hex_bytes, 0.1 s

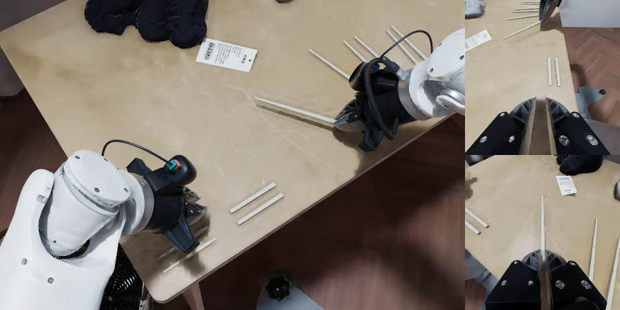R 179 783 460, -53 83 20, 35 0 94, 6. L -55 766 309, 47 82 32, 56 0 -83, 17. Camera 820, 0 89 46, 100 0 0

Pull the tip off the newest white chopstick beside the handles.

8947378688F58016C3FFF800800800800800800CD4
